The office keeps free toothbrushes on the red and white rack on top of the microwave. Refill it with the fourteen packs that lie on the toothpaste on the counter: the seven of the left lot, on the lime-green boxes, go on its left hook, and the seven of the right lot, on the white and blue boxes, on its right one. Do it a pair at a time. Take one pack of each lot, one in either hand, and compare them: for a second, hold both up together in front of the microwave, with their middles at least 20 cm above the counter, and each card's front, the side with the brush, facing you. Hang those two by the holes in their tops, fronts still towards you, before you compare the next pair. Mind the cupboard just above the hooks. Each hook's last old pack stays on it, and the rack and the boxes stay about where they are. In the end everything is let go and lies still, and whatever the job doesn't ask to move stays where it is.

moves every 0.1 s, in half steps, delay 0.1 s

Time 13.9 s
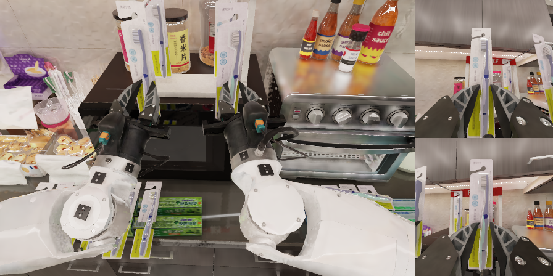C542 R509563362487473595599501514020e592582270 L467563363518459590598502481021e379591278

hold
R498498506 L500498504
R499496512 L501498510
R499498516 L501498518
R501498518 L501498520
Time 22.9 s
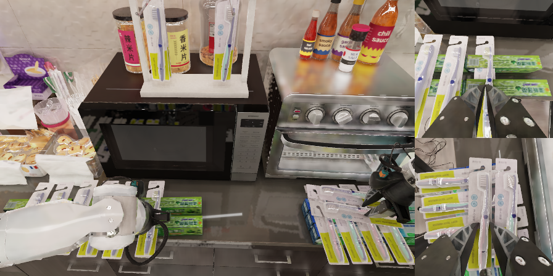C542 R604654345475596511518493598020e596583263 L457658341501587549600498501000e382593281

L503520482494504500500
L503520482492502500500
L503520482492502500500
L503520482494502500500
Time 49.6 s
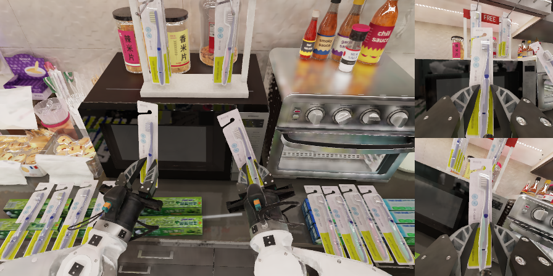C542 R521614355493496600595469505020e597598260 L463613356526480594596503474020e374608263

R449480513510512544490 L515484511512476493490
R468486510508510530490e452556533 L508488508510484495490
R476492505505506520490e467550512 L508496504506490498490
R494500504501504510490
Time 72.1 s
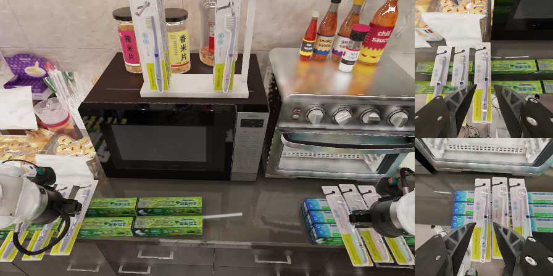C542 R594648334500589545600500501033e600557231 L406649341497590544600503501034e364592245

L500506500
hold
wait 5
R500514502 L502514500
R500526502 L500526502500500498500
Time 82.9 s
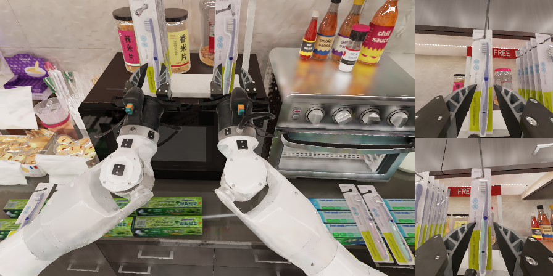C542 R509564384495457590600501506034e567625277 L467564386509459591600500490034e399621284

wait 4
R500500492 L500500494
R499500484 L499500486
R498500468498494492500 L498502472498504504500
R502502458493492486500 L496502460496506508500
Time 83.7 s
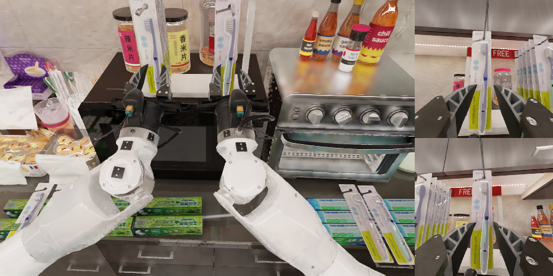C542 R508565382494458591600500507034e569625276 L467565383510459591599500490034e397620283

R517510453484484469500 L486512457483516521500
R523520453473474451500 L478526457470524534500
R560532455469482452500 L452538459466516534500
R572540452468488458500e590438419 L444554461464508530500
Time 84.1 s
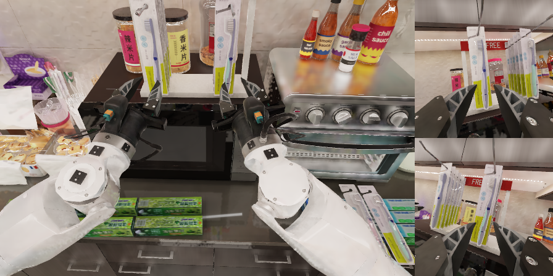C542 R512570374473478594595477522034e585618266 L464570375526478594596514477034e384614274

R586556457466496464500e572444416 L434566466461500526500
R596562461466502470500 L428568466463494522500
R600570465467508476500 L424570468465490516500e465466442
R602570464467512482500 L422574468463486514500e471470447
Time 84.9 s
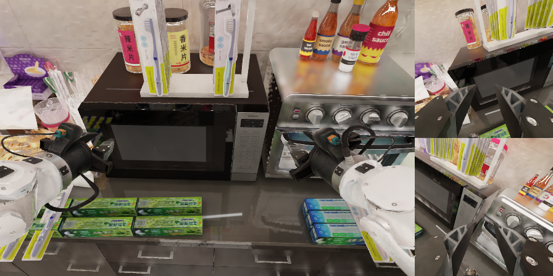C542 R551599358480535591585461534034e606592233 L434602361514538591594524476034e366596251

R606578464470520498500 L418572464466478502500
R606580464470520500500 L416572464466478500500
R606580462468522502500 L416574462466478500500
R606580460468524506500 L414576461466476498500
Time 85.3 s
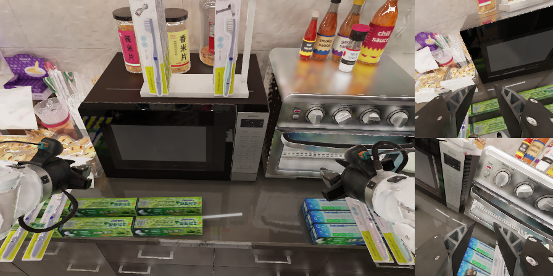C542 R575617349494558581590468529034e606580222 L415620353499563578597519486034e364586242

R606580460468524510500 L416576458466478494500
R606582460467526512500 L414576459468478494500
R602580460469528516500e498482502 L418576458467480490500
R596578463471528520500e498490508 L424578456467480486500
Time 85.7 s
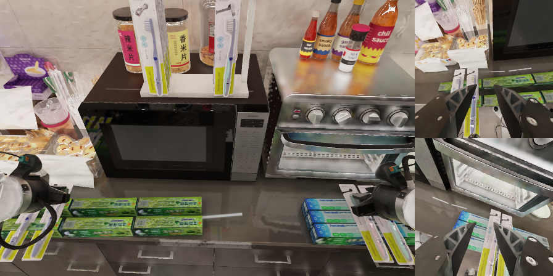C542 R593632342500573568596481520034e606577220 L401634345493578562599512495034e363580237

R578566470475528521500 L436566467475484487500
R557554479483526523500 L453558475481490487500e504474494
R530536490491518519500 L473538485489496489500e504478496
R516526493495514512500 L482518495496498492500
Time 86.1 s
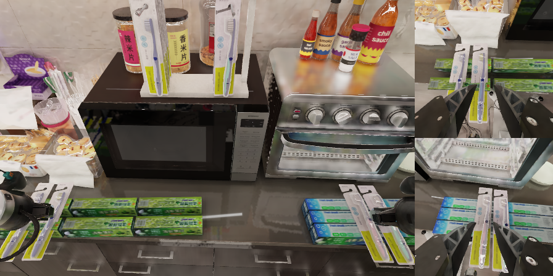C542 R607646336499583555600499502034e606577222 L390648338497589546600501503034e364575234

R504510500498508506500 L492508498
R502504500 L494504500
hold
hold
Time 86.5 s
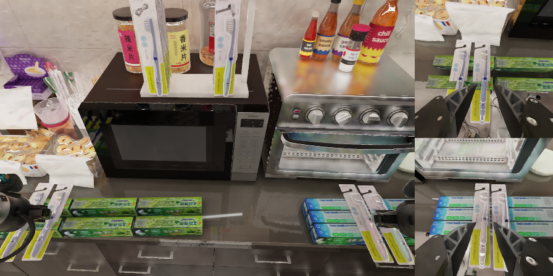C542 R608647336499584554600502499034e606579222 L389650338499589545600500503034e364574234

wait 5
R500512500 L500514500
R500526500 L498526500
R500544498 L500540500500500502500
R500550498 L500546500
R500542496 L502540498
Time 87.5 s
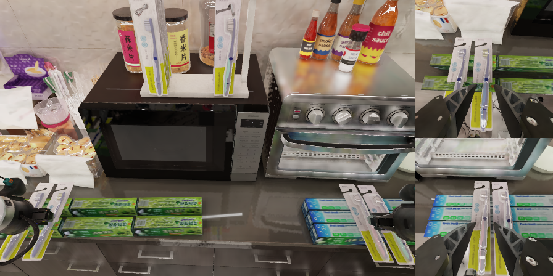C542 R608652337499584555600502499034e606580223 L388655338498589546600501503034e364576235

R500532496 L502530498
R500518498 L500518500
R500514498 L500512498
R500506500500500498466 L500504500500500500467
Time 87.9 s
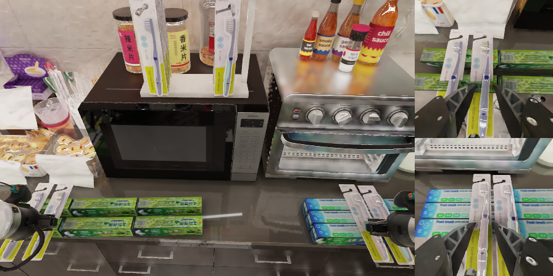C542 R608658336499584555600502499034e606582224 L388660338498589546600501503034e364578236

R500504498498500498466 L502502500500500500467
R498502498498498500480 L500502500500500498480
R498502500500498500480 L500500500500500498481
R500502500500500500480 L500500498500500500481
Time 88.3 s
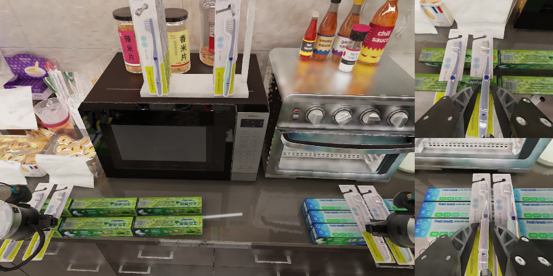C542 R608658336499584554600502499020e607582224 L389661338498589546600500503020e364578236

hold
hold
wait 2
R498492500 L500494500
R498484500 L500488500
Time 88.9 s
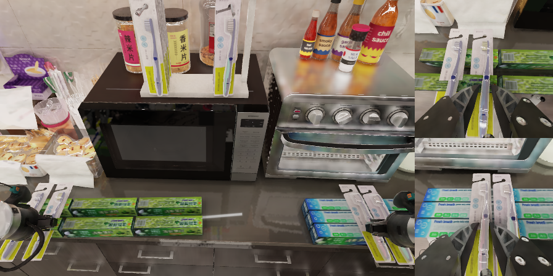C542 R608658336499584554600501499020e607582224 L388661338498589546600501503020e364577236

R498470500502488494490 L502464500
R502458500505478490490 L504442500504500498490
R486454493513458483490 L522424495522506493490
R471456484521438477490 L539420484534512490490
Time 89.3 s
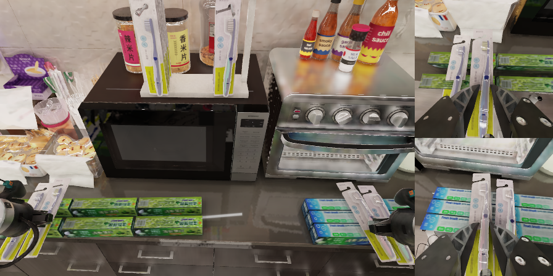C542 R606652336496583556599497512020e606578222 L390652338500587549600498503020e365573233

R446464471527440485490 L549434481538516490490
R428466466532448494490 L558446491541516488490
R410460473534462506490 L564458501541516488490
R401454483537472514490 L569460508541516488490
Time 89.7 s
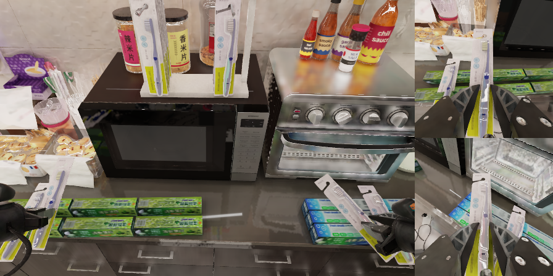C542 R593643332476568569586481548020e603565215 L400638337514568572599491490020e369560220

R394450498541484520490 L573464518543514488490
R390450506541492526490 L573466524543512488490
R387450516542496528490 L580470528541510486490
R389450524542502530490 L580468532541508486490
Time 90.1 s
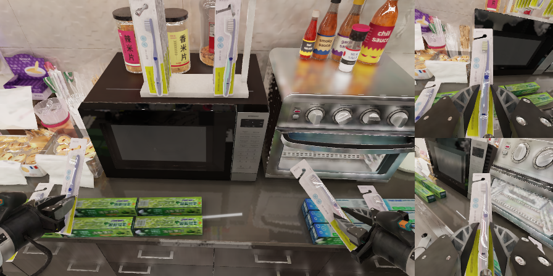C542 R569630334460535585584478549020e602566213 L417628343527534590596488476020e367566222

R389452530540506530490 L584472534541508486490
R390456534538510530490 L584472536541506486490
R392456538538514528490 L584474536539502488490
R394460538536514528490 L586474535538498490490
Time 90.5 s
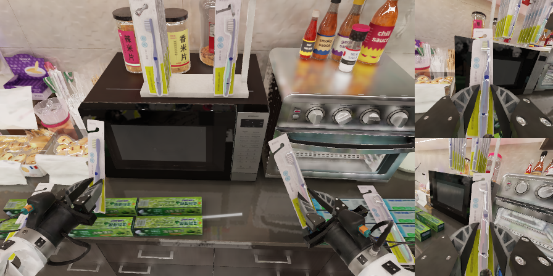C542 R550622340463504593591482538020e605579220 L432621349532506595594488469020e364580234

R396464540535516526490 L588472533536494492490
R396468542533520524490 L588472531534490494490
R400474543529522522490 L589472525528484498490
R402476543527524521490e400668585 L589474521522480503490
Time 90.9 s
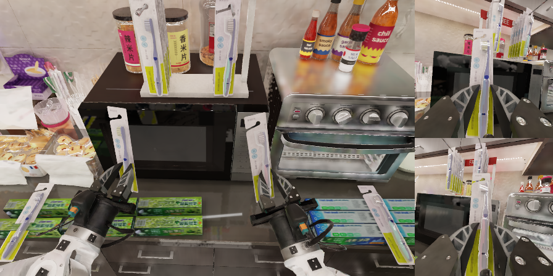C542 R529614349478475594597491521020e601608237 L449615356525480595596493473020e369605251

R418482538519522517490e398634568 L577472516516480505490e575608558
R438488533513518513490 L561478511508478506490e574588544
R461490524510512505490 L534484508504482504490
R473496513506506504490 L524488505504492502490
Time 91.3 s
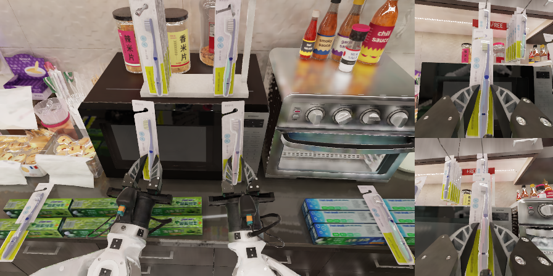C542 R511610356495460591600500506020e583633252 L465610358511472595599500488020e382625263

R490498509 L508496504
R496498502
hold
hold
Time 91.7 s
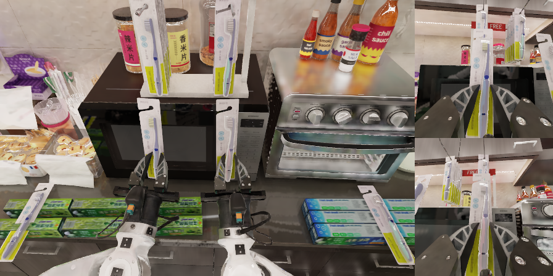C542 R510610357496459591600500504020e579635255 L466610359510471595599500490020e385626265

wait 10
R498484500502498498490 L496484502502504498490
R494466500504498496490 L492466504504508496490
R492426500512494497490 L486426503510514493490
R490394501518488497490 L486396503514518493490
R498376500520488501490 L494376500518512493490
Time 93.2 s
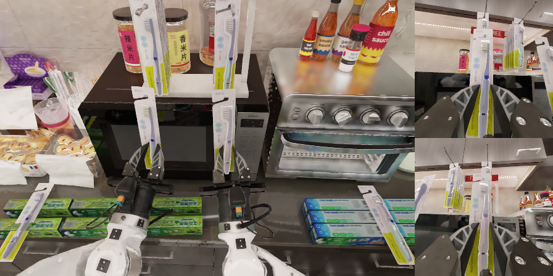C542 R508600357492454589600497508020e580633256 L464600360516467593598498482020e382623265

R504372500520490503490e503484516 L506374498518506495490e505492516
R504378506514492505490e495490520 L514384501512502497490e519502527
R509388514507494510490 L512392507508496498490
R503408514502496508490 L511412509502494500490
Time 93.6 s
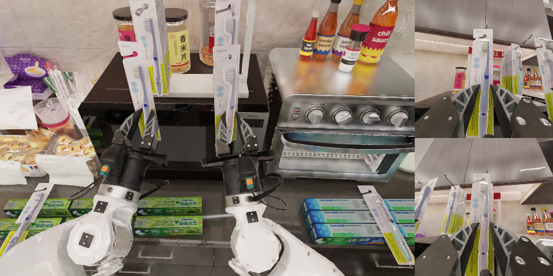C542 R509576359487445583599498514020e581629260 L465576361518457589598498479020e382619268

R501426512498498504490 L509432512498496502490
R496452508496498502490 L504454508498498502490
R498464502498498502490 L500472506498498500490
R498486500 L500490504
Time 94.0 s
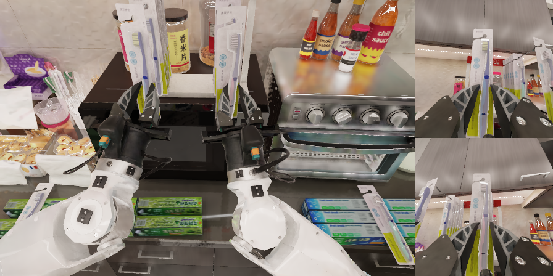C542 R509564362487447584599501515020e580626266 L466563363516459590598499482020e386617275

R500492498e494508500 L500496500
Re494508498
hold
hold
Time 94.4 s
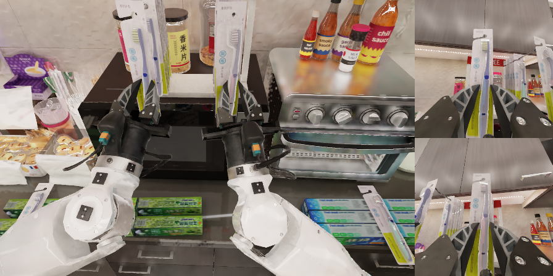C542 R509563362487447584599501516020e579627266 L467562363516459590598499482020e386617276

R498498504 L500502506
R499498510 L501500512500498500490
R501500518 L501500516
R501500520 L501500518
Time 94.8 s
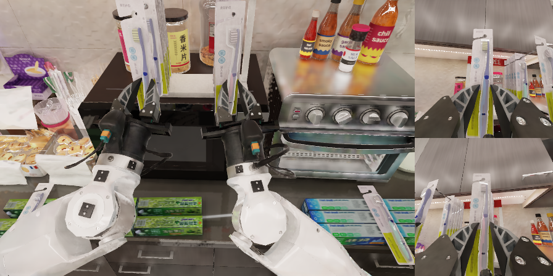C542 R509563363487447584599501516020e578627266 L466562365515459590599498483020e387617277

R501506522 L501506522
R499510522 L501510522
R499510526 L501512526
R500508530 L502508530
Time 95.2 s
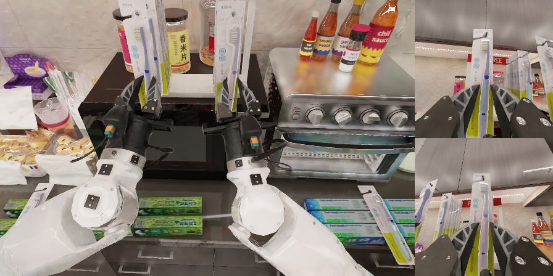C542 R509564367487447584599501516020e577627268 L466563369515459590599498483020e389617278

R500504544500508502490 L502504544500494500490
R499502558500516500490 L503502556500486500490
R495502548500512500490 L504504546500488500490
R500502534500508500490e469506518 L504504534500492502490
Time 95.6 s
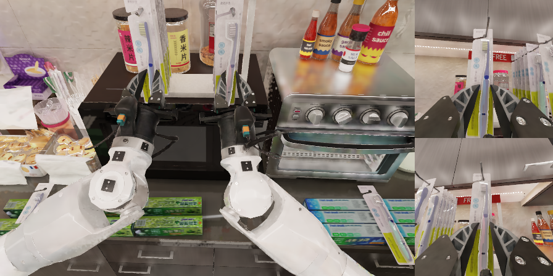C542 R509564376493446584600502510020e571627273 L467564378509458590599498489020e393618282

R499502516 L499502518
R502502506 L500500504e508510500
Le506510498
hold
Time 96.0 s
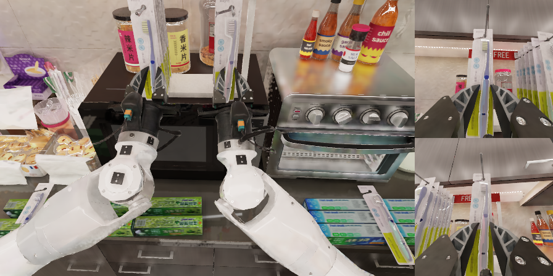C542 R509564379495446584600502507020e568627275 L467564381507459591600499492020e396619284

R500500500500500500515 L502500500500500500515
R500500500500500500515 L502500500500500500515
R500500500500500500512 L500500498500500500512
hold
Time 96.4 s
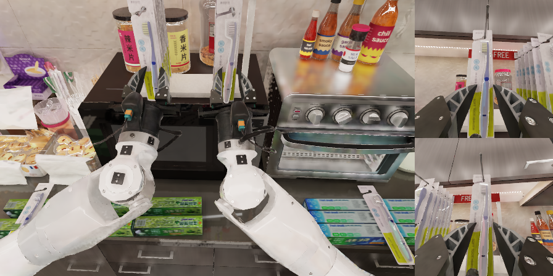C542 R509564379495446584600502507034e568627275 L467564381507458591600499492033e397619284

hold
hold
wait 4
R500500492 L500500494
R499500486 L499500488
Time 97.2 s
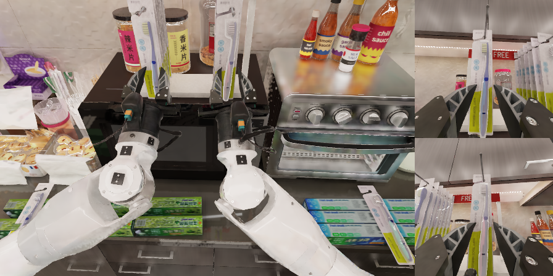C542 R509564379495446584600502507034e569627274 L467564381507459591600499492033e396619284

R500500470496496494500 L500500472498504502500
R504502460491494488500 L500502458496506506500
R516508459479484475500 L484514455481510521500
R524518465464476462500 L470530460468514534500
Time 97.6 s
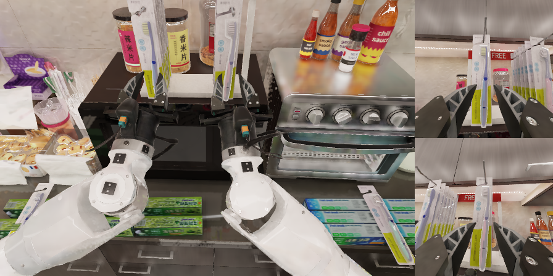C542 R509566374487453587599495512034e575625270 L466566375512463592599504489033e391618280

R558522467462482458500 L446536461466508530500
R570528468462486460500 L434550466463502526500
R589542471462494464500e574432420 L426558470463498522500
R597546471464498468500e558436419 L420560472465494518500e450458431
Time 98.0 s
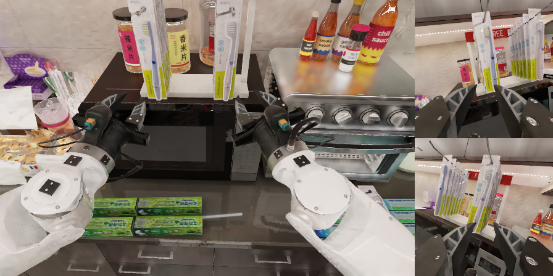C542 R520574368466488593592473530034e595612255 L455577368521494598596520481033e375607266

R603558472465502474500 L418564472467490514500e460460432
R609560474465506478500 L418562474468490510500
R611568476465510480500 L417564474468488508500
R615568476469512482500 L412566473466486508500
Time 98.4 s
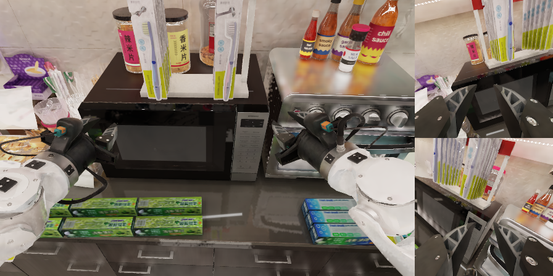C542 R540587362468520593586466537034e604598239 L438591362514520597595524481034e367597252

R613570472469512486500 L414568471468486506500
R615570470469514488500 L412566473470486504500
R614572468469514490500 L410570473468486504500
R612576468470516492500 L410570471468484502500
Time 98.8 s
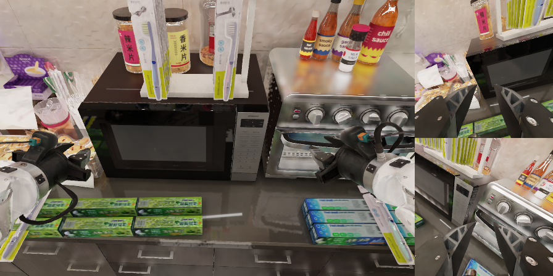C542 R563602356478543588586465538034e607585226 L420605356504543590596524485034e363582238

R612578466472518494500 L410570469468484500500
R610578464472518496500 L410570469468484498500
R612578462472520500500 L408572469470484496500
R612576462472522502500e493466490 L410572467470486496500e511460479
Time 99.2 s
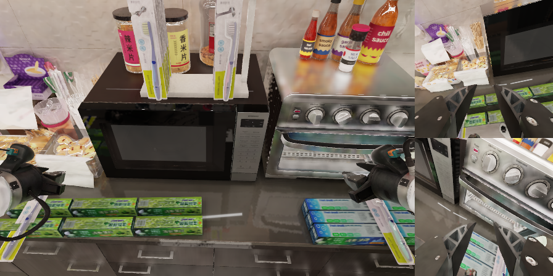C542 R585617349490561579589470535034e606577220 L402620350495563578597520490034e364573230

R612578458472524506500e496474496 L410574465468486494500e509464487
R610576458472524508500 L412570467470486492500
R604576458475528511500 L416570466471486490500
R600576463475532517500 L418574466471486488500
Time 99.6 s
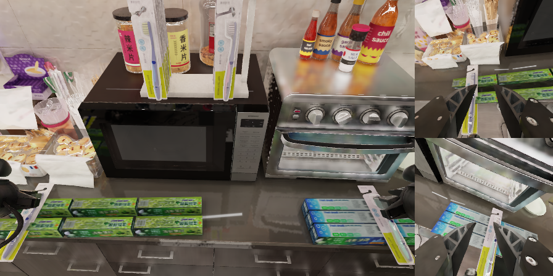C542 R607633341499575566595480524034e605574219 L385635343493579561599513495034e366567228

R572568470481532523500 L434564473477490485500
R553554479487534525500 L451554481483494485500
R529534486491524519500 L471536490487498489500e501496514
R512518497497514512500 L486524495494498492500e503492514
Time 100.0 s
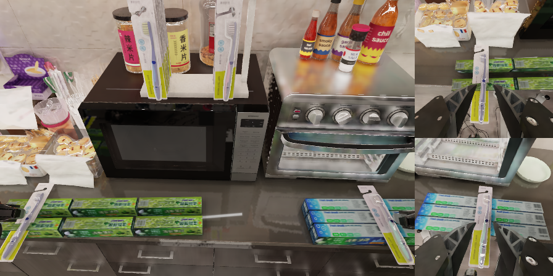C542 R621646335500583555600497504034e606578222 L373648337498588547600503499034e366567229

R504506500500506504500 L496506502
Re500492500
hold
hold
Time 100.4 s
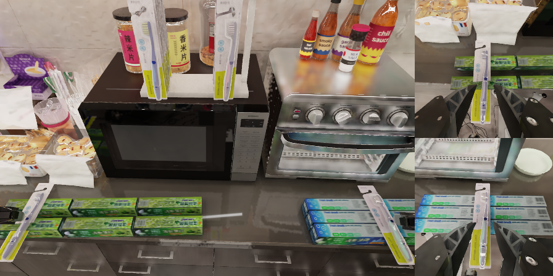C542 R622648335499584555600501500034e606579222 L372649337500589546600501499034e366567231

hold
hold
hold
hold
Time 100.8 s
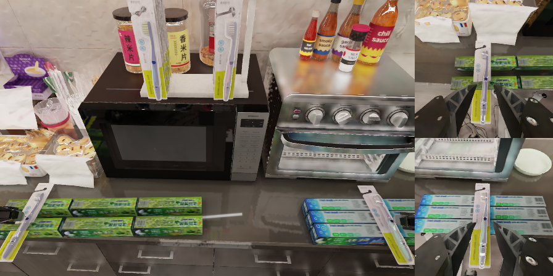C542 R622647335499584555600501500034e606579222 L372649337500589546600501499034e366567231

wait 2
R500514500 L500514500
R500526500 L498528500
R500542498 L498540498
R500550498 L500544500
R502544498 L500538500
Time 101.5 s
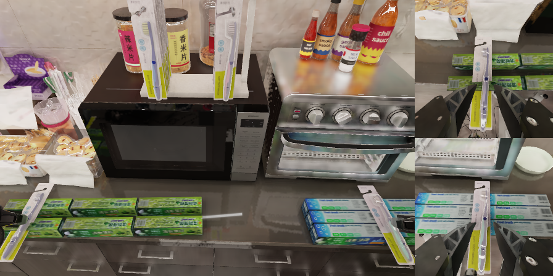C542 R622652335500583555600501500034e606580223 L372655337500589546600500499034e365569232

R500532498 L500530498
R500518500 L498518500e500496508
R500514498 L500512498e502494506
R502508498500502498466 L498500500500500502467
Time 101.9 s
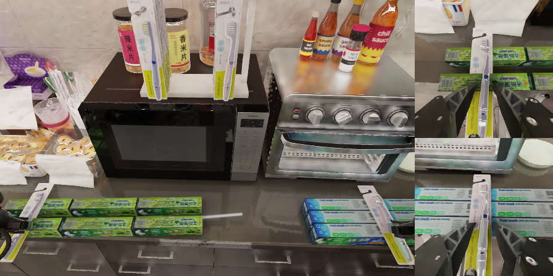C542 R622657335500583555600501500034e606582224 L372661337500589546600500499034e365570234

R500506498498502498466 L500500500500500502467
R496504498498500500480 L500500500500500500480
R498502500500498500481 L502500500500500500481
R498502502500498500481 L502500500500500500481
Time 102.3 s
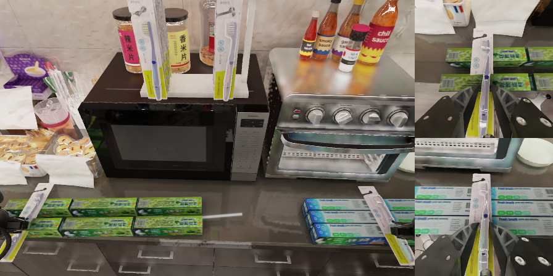C542 R622658335501584555600500499020e606582224 L372661337499589546600501500020e365570234

hold
hold
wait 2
R500492500 L500492500
R500484500 L500484500
